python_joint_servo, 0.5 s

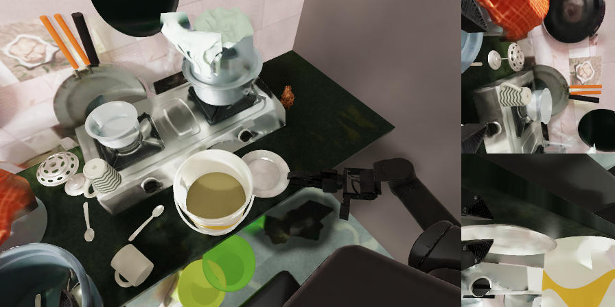R joints 20 -36 -27 -79 81 -64 -17, 362 -354 44, 72 60 -35, 27 23 94, 28. L joints 32 18 53 -159 44 54 -24, 374 329 329, 93 -26 -25, -28 -96 -4, 108. Camera 163 46 819, 45 -30 -84, -56 -83 0
right.servo_j([0.353, -0.620, -0.467, -1.376, 1.417, -1.110, -0.300])
right.gripper.move(0.028)
left.servo_j([0.560, 0.322, 0.926, -2.769, 0.775, 0.946, -0.419])
left.gripper.move(0.108)

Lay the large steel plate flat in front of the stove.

right.servo_j([0.319, -0.611, -0.437, -1.354, 1.440, -1.097, -0.316])
right.gripper.move(0.000)
